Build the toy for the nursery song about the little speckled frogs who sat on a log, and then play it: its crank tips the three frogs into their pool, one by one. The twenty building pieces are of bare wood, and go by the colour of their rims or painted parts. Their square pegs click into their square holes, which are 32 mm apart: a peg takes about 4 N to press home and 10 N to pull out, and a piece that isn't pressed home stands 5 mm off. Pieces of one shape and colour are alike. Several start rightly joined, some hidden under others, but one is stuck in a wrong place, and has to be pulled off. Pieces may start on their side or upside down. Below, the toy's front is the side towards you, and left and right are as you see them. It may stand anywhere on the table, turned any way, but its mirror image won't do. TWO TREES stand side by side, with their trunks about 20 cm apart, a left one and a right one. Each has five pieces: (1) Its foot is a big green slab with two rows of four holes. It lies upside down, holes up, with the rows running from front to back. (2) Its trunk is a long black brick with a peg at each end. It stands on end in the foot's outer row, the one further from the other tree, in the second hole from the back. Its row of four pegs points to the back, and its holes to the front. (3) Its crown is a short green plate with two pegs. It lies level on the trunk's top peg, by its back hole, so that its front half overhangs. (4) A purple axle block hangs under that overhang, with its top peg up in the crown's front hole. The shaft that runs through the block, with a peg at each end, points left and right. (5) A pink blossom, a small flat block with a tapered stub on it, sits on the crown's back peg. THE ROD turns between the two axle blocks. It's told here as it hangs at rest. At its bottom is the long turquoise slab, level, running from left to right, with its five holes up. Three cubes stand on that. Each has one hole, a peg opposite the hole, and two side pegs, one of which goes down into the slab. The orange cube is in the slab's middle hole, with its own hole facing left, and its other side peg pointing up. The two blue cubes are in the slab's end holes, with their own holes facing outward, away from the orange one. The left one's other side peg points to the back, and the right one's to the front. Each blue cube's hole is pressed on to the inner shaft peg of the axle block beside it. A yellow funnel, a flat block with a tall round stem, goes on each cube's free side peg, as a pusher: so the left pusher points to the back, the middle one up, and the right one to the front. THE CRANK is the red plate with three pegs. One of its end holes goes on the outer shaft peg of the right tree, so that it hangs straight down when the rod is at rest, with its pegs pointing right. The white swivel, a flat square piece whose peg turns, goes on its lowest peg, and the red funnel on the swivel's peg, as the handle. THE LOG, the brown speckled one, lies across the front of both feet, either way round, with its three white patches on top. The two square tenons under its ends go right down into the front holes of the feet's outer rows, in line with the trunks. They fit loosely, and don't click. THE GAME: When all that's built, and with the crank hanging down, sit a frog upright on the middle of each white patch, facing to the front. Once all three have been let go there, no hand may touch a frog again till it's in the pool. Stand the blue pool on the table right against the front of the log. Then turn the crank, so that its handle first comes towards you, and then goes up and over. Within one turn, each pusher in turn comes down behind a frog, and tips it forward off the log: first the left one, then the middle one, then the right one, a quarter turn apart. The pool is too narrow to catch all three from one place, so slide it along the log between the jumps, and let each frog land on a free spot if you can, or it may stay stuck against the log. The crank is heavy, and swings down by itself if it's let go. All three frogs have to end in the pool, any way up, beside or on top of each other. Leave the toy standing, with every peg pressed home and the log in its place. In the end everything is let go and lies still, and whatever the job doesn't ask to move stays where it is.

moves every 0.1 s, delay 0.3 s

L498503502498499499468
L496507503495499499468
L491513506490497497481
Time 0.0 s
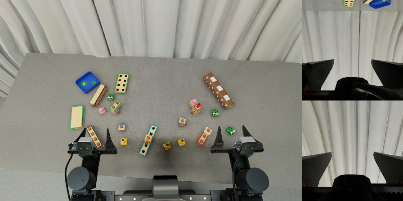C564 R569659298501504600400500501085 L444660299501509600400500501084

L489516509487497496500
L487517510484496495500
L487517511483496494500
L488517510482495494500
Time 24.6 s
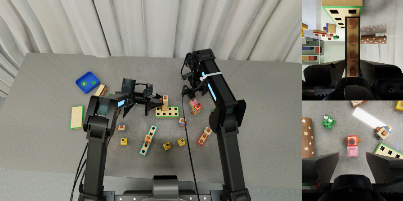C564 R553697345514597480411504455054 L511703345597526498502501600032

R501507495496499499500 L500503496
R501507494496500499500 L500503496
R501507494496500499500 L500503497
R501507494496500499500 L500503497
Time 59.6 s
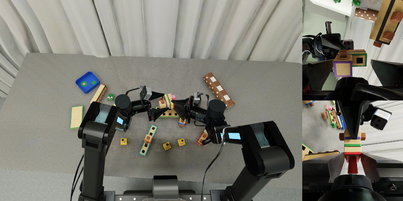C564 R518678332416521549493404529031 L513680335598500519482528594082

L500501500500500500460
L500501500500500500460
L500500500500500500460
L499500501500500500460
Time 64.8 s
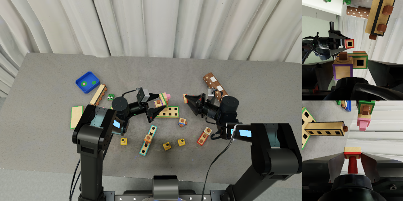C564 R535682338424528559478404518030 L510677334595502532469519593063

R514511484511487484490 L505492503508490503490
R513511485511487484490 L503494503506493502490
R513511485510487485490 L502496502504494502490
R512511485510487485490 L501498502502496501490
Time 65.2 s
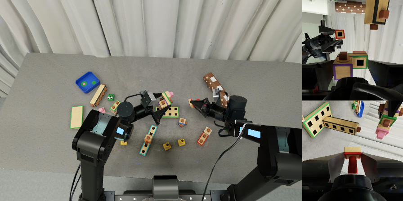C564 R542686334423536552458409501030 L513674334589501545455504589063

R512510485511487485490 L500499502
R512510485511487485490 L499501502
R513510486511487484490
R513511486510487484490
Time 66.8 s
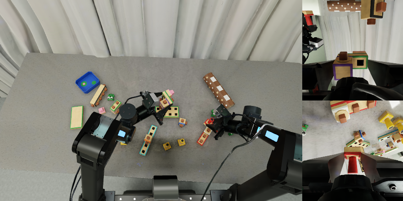C564 R563704315440570538432480430030 L514672335586501551449499586063

R504513496504496495490
R501511498502498498490
R500510498501499499490
R499508499
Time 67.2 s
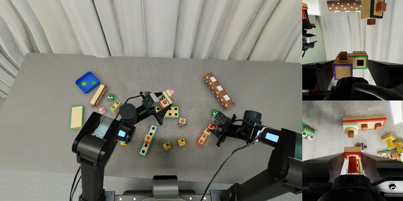C564 R567710313446575539438496422030 L514672335586501551449499586063

R499507498500499500490
R498507498
R498508498
R498506498
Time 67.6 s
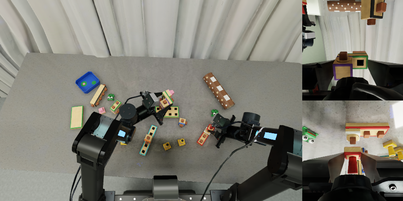C564 R568713313448576540440500420030 L514672335586501551449499586063

R498503498
R498501498
R497500498
R497500498
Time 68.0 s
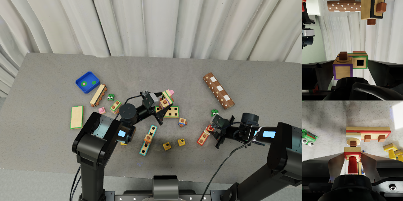C564 R568715313448576540440501420030 L514672335586501551449499586063

R497500498
R497501497
R498501497
R498500498
R498500499
R498500499
R498500499
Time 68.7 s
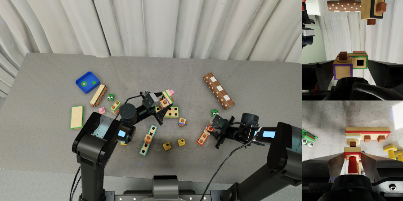C564 R567716312448576540440501420031 L514672335586501551449499586063

R498500499
R498500499
R498499499
R498499499
R498499499
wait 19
R500500501
R499501502501501500490
R499501501
R500500502
R500500502
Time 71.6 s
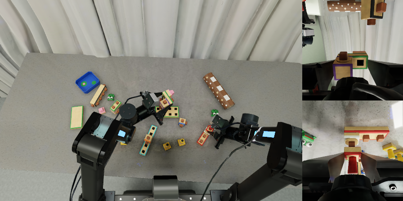C564 R567716312447575539440500420031 L514672335586501551449499586063

R500501502
R500504502
R500506501
R500507501
R500506500
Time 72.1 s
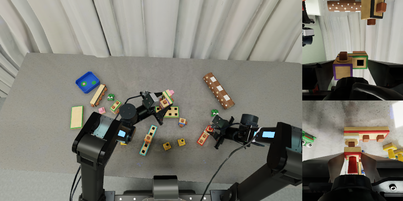C564 R567716312447575540439500421031 L514672335586501551449499586063

R502508498499500498490
R503510495497500497490
R504512494496501496490
R504514494496501496490
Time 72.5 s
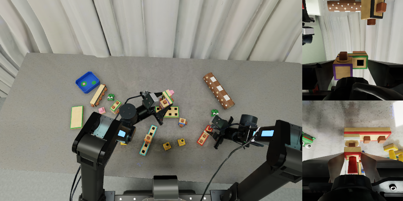C564 R566717313446574541440500420031 L514672335586501551449499586063

R506515492495501495490
R507517489493501494490
R508519487491502493490
R509520485490502492490
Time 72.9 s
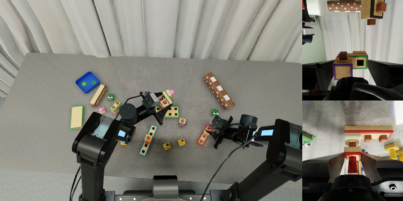C564 R566717314445572542440501420031 L514672335586501551449499586063

R500500500500500500490
hold
R500502499
R500502499
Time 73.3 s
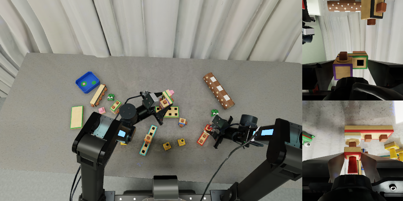C564 R566717314444571542440500420031 L514672335586501551449499586063

R501500499
R501498499
R500497499
R501496500
R501498500
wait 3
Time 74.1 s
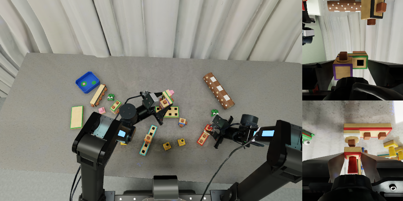C564 R566715313444571542440500420031 L514672335586501551449499586063

hold
hold
hold
hold
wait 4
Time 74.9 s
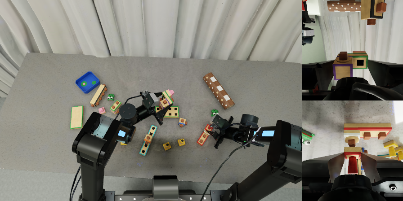C564 R566715313444571542440500420031 L514672335586501551449499586063

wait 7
R502501498499501499490
R504502496499501498490
R503501496
R502501498
hold
hold
